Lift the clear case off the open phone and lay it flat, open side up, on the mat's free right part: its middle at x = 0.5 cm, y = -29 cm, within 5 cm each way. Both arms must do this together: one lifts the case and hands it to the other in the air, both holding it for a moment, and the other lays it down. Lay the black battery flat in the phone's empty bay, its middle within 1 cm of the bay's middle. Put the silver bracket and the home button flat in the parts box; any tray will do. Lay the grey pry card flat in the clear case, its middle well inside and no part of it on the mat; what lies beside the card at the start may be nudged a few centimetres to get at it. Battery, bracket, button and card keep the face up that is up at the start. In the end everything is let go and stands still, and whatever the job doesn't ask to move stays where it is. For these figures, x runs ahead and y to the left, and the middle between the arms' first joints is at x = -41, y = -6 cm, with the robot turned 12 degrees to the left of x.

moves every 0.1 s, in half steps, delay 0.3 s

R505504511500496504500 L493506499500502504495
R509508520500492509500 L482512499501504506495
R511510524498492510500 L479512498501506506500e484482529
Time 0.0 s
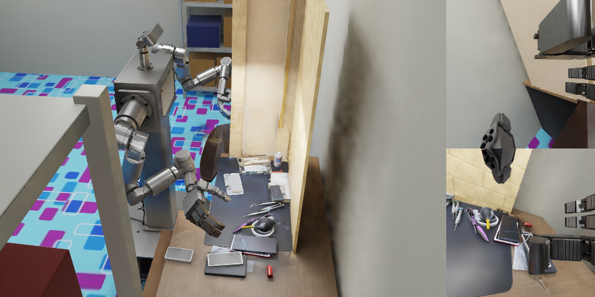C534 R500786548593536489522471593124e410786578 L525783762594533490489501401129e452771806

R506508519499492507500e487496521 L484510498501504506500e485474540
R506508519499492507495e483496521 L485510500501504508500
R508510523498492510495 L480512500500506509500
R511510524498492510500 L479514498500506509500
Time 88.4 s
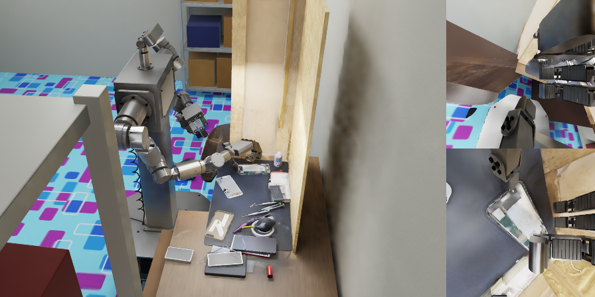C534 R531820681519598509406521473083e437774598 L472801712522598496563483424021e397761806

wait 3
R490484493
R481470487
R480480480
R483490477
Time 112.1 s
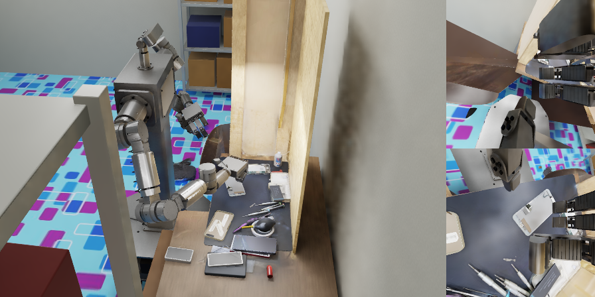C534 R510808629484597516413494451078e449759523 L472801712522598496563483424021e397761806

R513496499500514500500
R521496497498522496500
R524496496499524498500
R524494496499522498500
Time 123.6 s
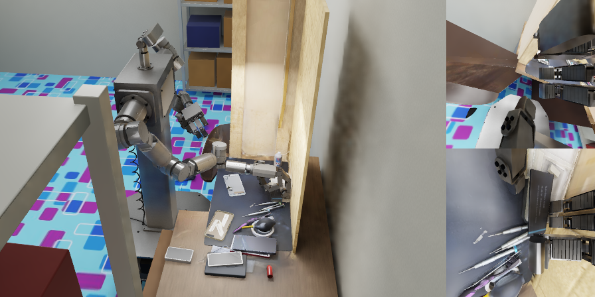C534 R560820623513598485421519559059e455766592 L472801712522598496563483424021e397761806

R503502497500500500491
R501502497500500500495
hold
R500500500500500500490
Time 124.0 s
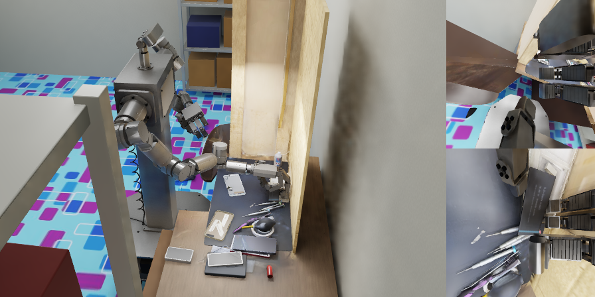C534 R561820623514598486421520558046e456766592 L472801712522598496563483424021e397761806

R500500500500500500490
R499500498500500500490
hold
hold
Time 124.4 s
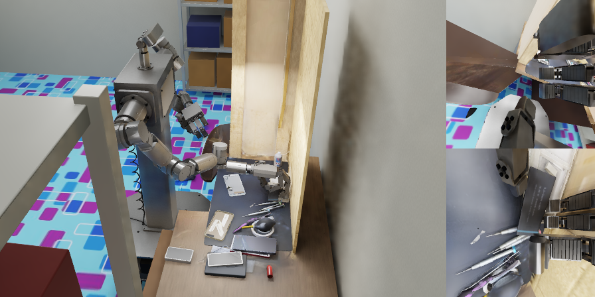C534 R561820623514598486421520558045e456766592 L472801712522598496563483424021e397761806

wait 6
R498488501
R496476500
R479464492
R462452484
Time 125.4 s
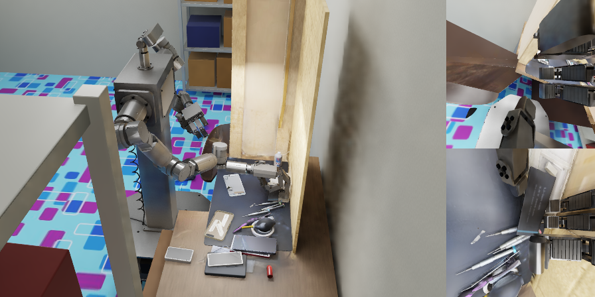C534 R561820623514598486421519559045e456766591 L472801712522598496563483424021e397761806

R460458485
R463470486
R482484493
R496498500
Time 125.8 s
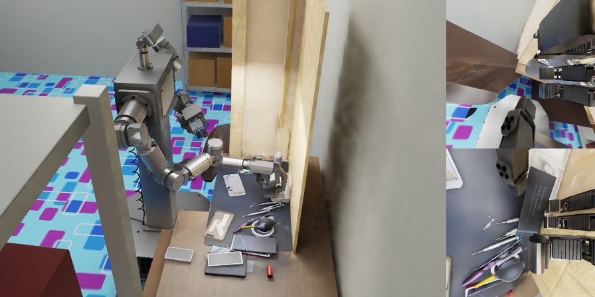C534 R555812620513598485421519559045e449773585 L472801712522598496563483424021e397761806

hold
hold
hold
R492498493500494500490
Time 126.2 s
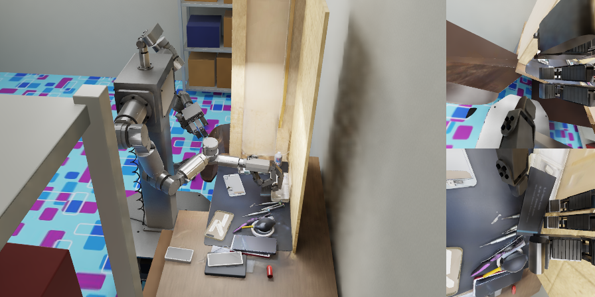C534 R552809618513598486421519559045e446776582 L472801712522598496563483424021e397761806

R482498484498488501490
R478498481499486503490
R484500489501492502490e472514482
R486502489500492500490e469514485
R481500487498488501490
R477500484499486503490
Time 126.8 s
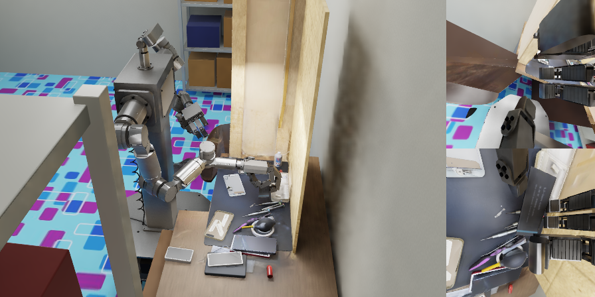C534 R548809616513598486417519553045e443779574 L472801712522598496563483424021e397761806

R477500482499486503490
R479500483499488503490
R479500483501488502490e475506463
R477500484500486500490e471506460
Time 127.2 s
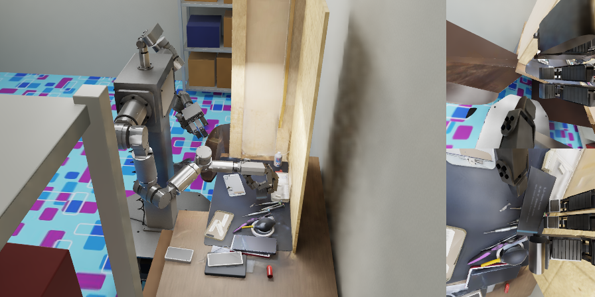C534 R544808612513598486412518545045e437782567 L472801712522598496563483424021e397761806

R476502485499486503490
R477500482499486503490
R477498484498486501490
R488498488498492501490
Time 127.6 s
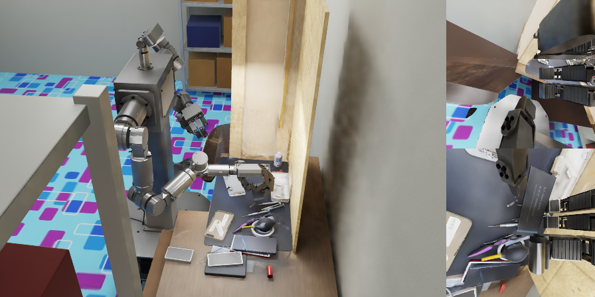C534 R540808610514598487409518536045e433783559 L472801712522598496563483424021e397761806

R486500489501492502490
R480498485498488501490e483494462
R479500483498486501490e483490457
R477500484501486502490
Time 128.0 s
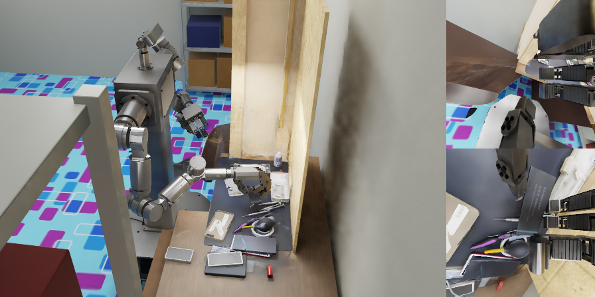C534 R535808606514598487405517527045e431781547 L472801712522598496563483424021e397761806

R477500482498486501490
R486500489498492501490
R486500489499492503490
R481500487499486503490
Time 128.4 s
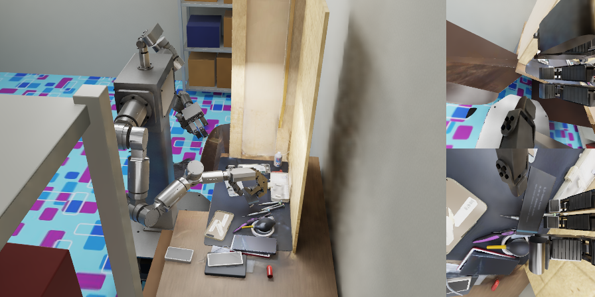C534 R531808603514598488403516517045e429778538 L472801712522598496563483424021e397761806

R477502484498484501490
R477500482498486501490e488478457
R477500482498486501490
R487500490498492501490
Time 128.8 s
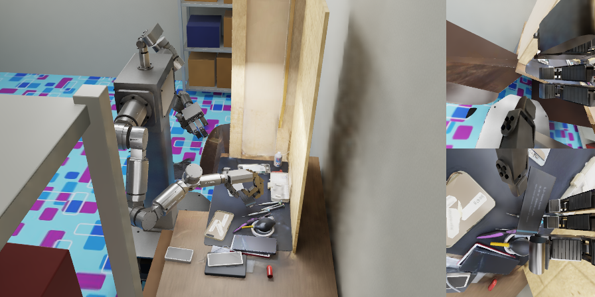C534 R527808600514598489401515508045e428774529 L472801712522598496563483424021e397761806

R487502490498490501490
R479504487499484503490
R476504486499484503490
R476506486499484503490
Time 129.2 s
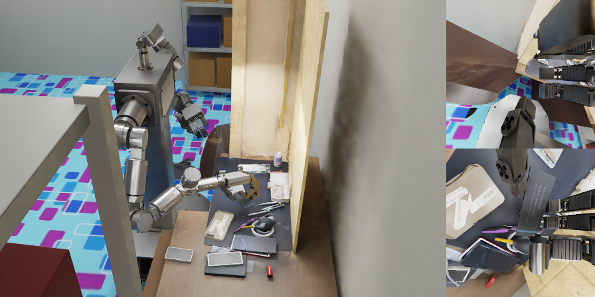C534 R523808597514598488401514501045e427770523 L472801712522598496563483424021e397761806

R483504492498488501490
R485504491498488501490
R478506490499484503490
R475506487498484501490
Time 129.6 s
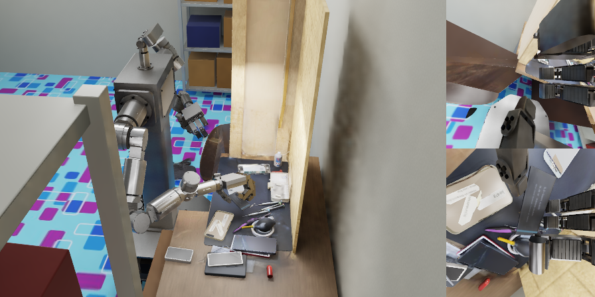C534 R518809595514599490402513488045e425764515 L472801712522598496563483424021e397761806

R476506486498484501490
R485504491498490501490
R485504491498490501490
R480506489499484503490
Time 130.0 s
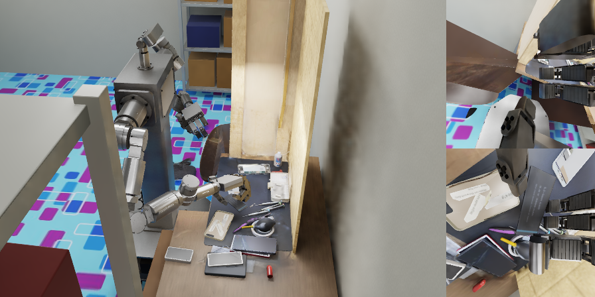C534 R513809593514599492403512477045e423760510 L472801712522598496563483424021e397761806

R477506488499482503490
R476506486498484501490
R484504494498490501490
R484504494498490501490
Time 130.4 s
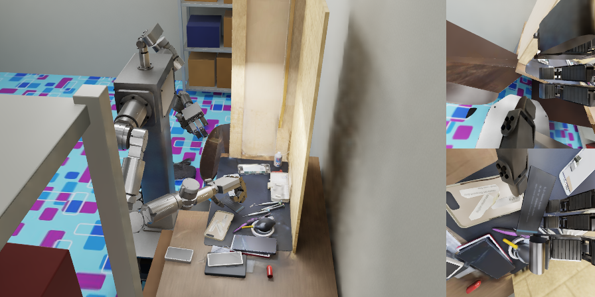C534 R509810591514599492406510467045e422756507 L472801712522598496563483424021e397761806

R480506489498486501490
R480508489499484503490
R482506493499486503490
R483506492499488503490
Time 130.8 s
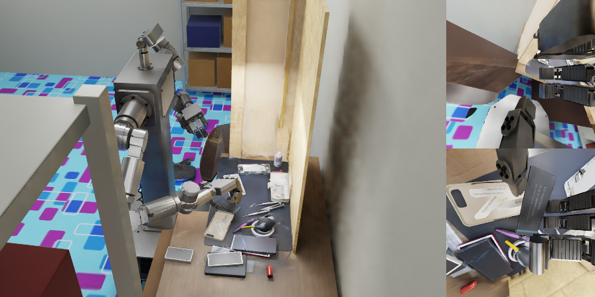C534 R505811590514599492410509458045e420754506 L472801712522598496563483424021e397761806

R491502495500494500490
R494504496500494500490
R489508496498492501490
R489508496498492501490
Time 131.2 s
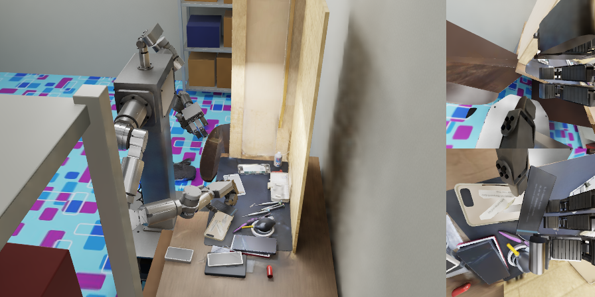C534 R502813588513599493414508449045e419752505 L472801712522598496563483424021e397761806

R492508497501492502490
R494508496500492500490
R494506496500494500490
R494506496500494500490
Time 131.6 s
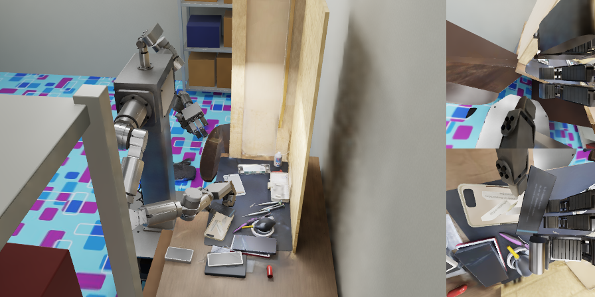C534 R499814587513599493417506444045e419752505 L472801712522598496563483424021e397761806

R495506498498494501490
R495504498
R497502497500496500490
R497504499
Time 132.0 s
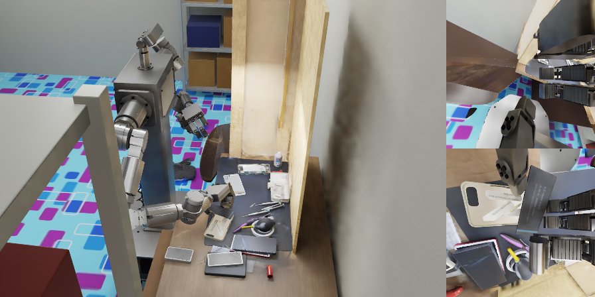C534 R498816586513599493420506440045e420753505 L472801712522598496563483424021e397761806

R497506499500496500490
R497504499
R497504499
R497504499500498500490
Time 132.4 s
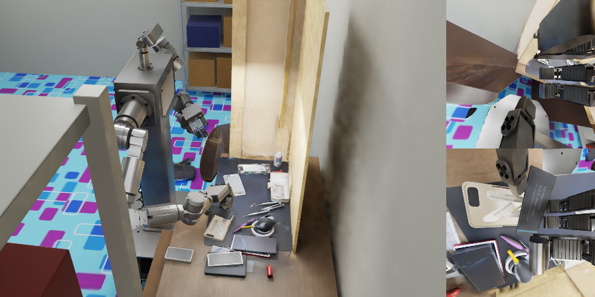C534 R497817585513599493422506438045e420752505 L472801712522598496563483424021e397761806

R499504498501496502490
R497504499
R497502499498498501490
R497504499498496501490
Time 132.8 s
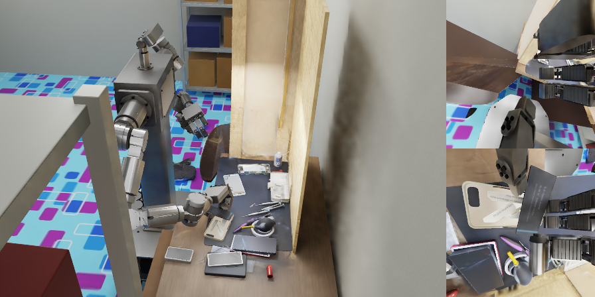C534 R497818585513599493423506436045e420753505 L472801712522598496563483424021e397761806

R499504498e498508505
R499504498e496508506
R497504499499498498490
hold
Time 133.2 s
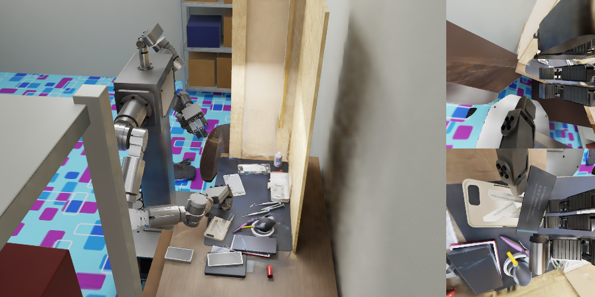C534 R497818585512599493424505435045e421753505 L472801712522598496563483424021e397761806

hold
hold
hold
R501502497
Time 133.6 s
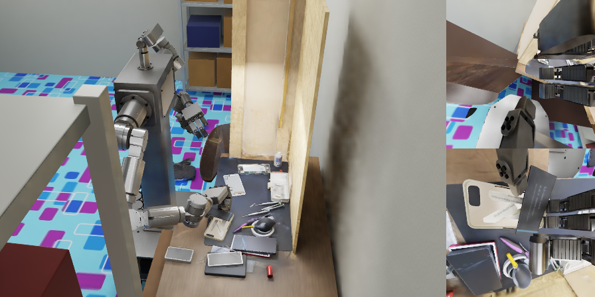C534 R496819585513599493425505434045e421754506 L472801712522598496563483424021e397761806

hold
R499502498
R498504496
R500504496
R500504496
R500504496
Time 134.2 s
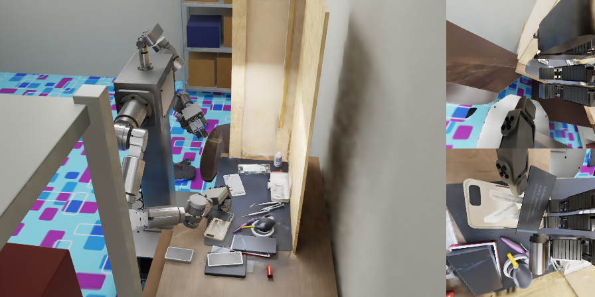C534 R496819584513599493425505434045e420754506 L472801712522598496563483424021e397761806

R501504497
R501504497
R500504496
R500502496
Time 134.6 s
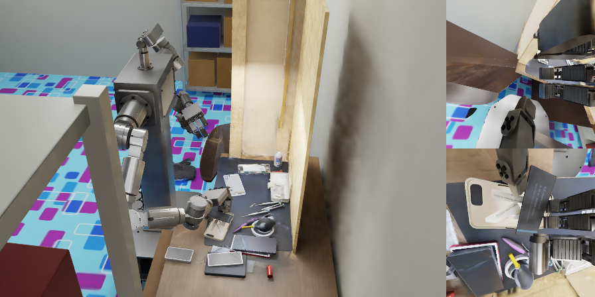C534 R496820583513599493425505434045e420754506 L472801712522598496563483424021e397761806

R499504498
R500506500
R500504500
hold
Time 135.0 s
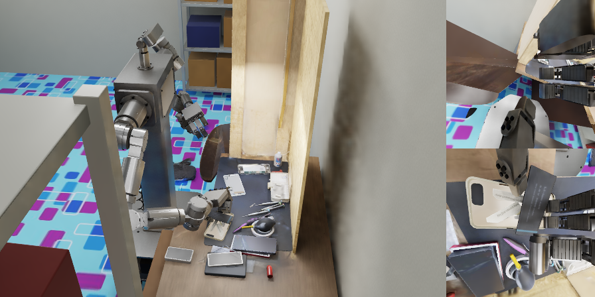C534 R496821583513599493425505434045e420755506 L472801712522598496563483424021e397761806

R500504500
R500506500
R499504498
R500504500
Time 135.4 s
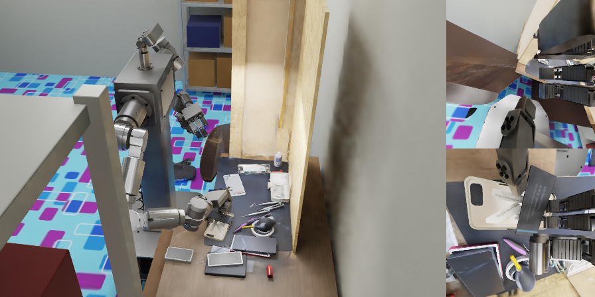C534 R496821583513599493425505434045e420755507 L472801712522598496563483424021e397761806

R500506500
R500506500
hold
R500500500
